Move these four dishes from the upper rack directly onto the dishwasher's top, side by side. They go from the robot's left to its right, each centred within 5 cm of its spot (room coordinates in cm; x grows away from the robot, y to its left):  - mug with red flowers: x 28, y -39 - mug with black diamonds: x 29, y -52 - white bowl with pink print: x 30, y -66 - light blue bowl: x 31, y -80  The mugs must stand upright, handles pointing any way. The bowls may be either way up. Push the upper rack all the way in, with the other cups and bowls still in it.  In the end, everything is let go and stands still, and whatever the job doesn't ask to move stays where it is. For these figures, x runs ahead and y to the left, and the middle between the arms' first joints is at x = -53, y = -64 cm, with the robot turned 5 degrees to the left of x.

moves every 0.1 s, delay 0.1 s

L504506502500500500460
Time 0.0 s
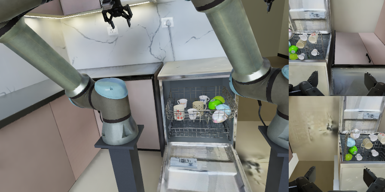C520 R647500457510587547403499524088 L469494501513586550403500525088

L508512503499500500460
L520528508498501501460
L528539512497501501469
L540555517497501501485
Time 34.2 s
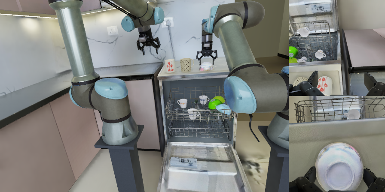C520 R609576579496600498406497533088 L506539546514591540405500532087

R500502500
R500502499
R500502499
R500502499
hold
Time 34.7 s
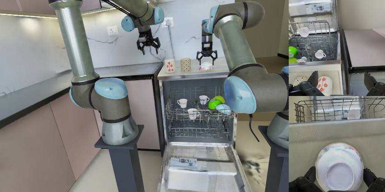C520 R609577579496600498406497533088 L506539546514591540405500532087

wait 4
R500494501
R500487501
R501472500
R502463498500501500500
R502466487503508501500
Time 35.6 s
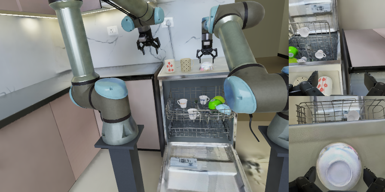C520 R609571579496600497406497533088 L506539546514591540405500532087

R502475477505514501500
R500490456509524502500
R500494445511530502500
R500499431513536503500
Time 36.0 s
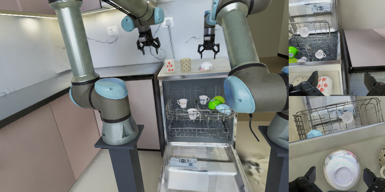C520 R609564569495600505414493551088 L506539546514591540405500532087

R500498430513538502500
R500502430514539502500
R501504432514539502500
R504516445514539503500
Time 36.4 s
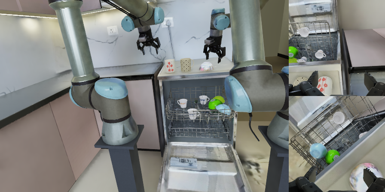C520 R609565544499597524447479582088 L506539546514591540405500532087

R506527456514539503500
R510547475514539503500
R511557485514539502500
R513570498513539503500
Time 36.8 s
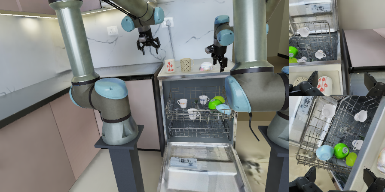C520 R612576530511592539491462592088 L506539546514591540405500532087

R513575501513539503500
R514579504513538503500
R513578504513537502500
R513573508510529502500
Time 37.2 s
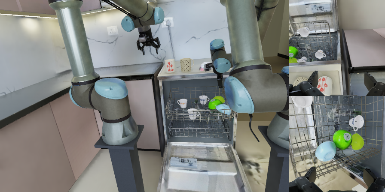C520 R617602530529585544535448578088 L506539546514591540405500532087

R512565512507522502500
R511557515504512501500
R509553516503509501500
R509549517501504500500
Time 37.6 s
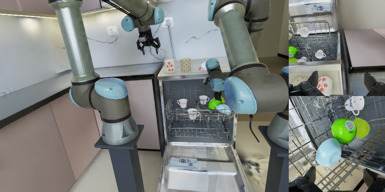C520 R621625534538582543555442561088 L506539546514591540405500532087

R509547517
R508536513
R506526509
R503512505
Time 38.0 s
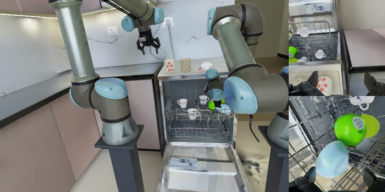C520 R624640540540582542556442559088 L506539546514591540405500532087

R501506502
hold
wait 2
R501506500
R501512500501500500500
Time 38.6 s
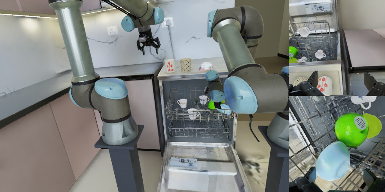C520 R624642540540582542556442559088 L506539546514591540405500532087

R503519502
R505523503
R506521505
R507518506501500500500
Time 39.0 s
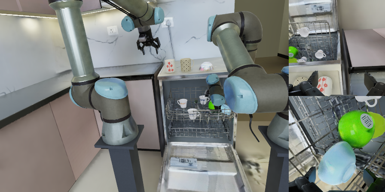C520 R625648541540581543556442558088 L506539546514591540405500532087

R507514507
R508515507
R506512507
R506511506
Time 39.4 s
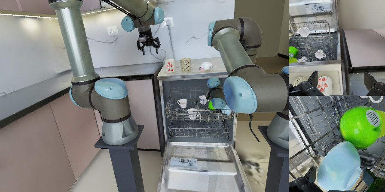C520 R628654543540581544556441558088 L506539546514591540405500532087

R504508505
R504508504
R502505503
R502503501
